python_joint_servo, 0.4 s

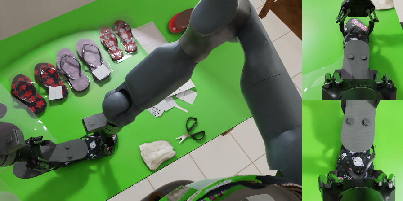R joints 33 76 -101 96 86 -27 1, 397 80 8, 6 36 -93, 99 -14 1, 84. L joints -2 -29 46 -93 -15 15 71, 426 211 79, -7 -41 -91, -98 18 0, 63. Camera 118 37 958, 32 -20 -93, -54 -84 0
right.servo_j([0.581, 1.319, -1.760, 1.677, 1.504, -0.473, 0.009])
right.gripper.move(0.084)
left.servo_j([-0.037, -0.498, 0.804, -1.625, -0.257, 0.255, 1.231])
left.gripper.move(0.063)

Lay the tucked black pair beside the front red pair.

right.servo_j([0.579, 1.318, -1.760, 1.680, 1.506, -0.473, 0.008])
right.gripper.move(0.043)
left.servo_j([-0.017, -0.529, 0.813, -1.592, -0.253, 0.214, 1.214])
left.gripper.move(0.022)
